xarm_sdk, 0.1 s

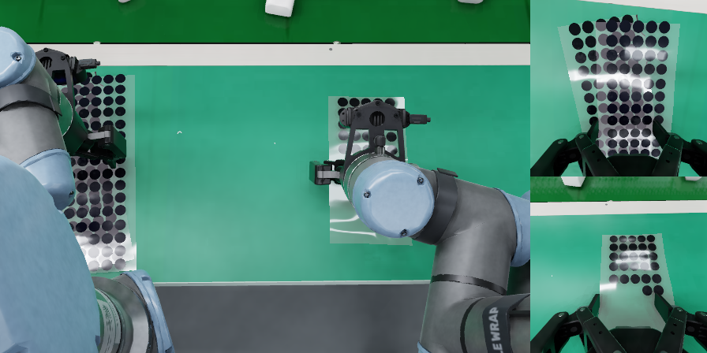R 307 -146 6, 45 -6 -89, -5 -100 4, 87. L 313 267 5, 0 -4 -100, 7 -100 4, 88. Camera -12 13 860, 34 -2 -94, -1 -100 2
right.set_servo_cartesian([307.2, -145.9, 5.6, 177.6, -26.7, -1.9])
right.set_gripper_position(847)
left.set_servo_cartesian([313.5, 266.7, 4.9, 177.7, 0.0, 4.0])
left.set_gripper_position(850)

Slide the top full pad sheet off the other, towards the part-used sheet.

right.set_servo_cartesian([307.6, -147.1, 5.7, 177.5, -26.4, -1.9])
right.set_gripper_position(845)
left.set_servo_cartesian([314.8, 266.6, 4.8, 177.8, -0.1, 4.0])
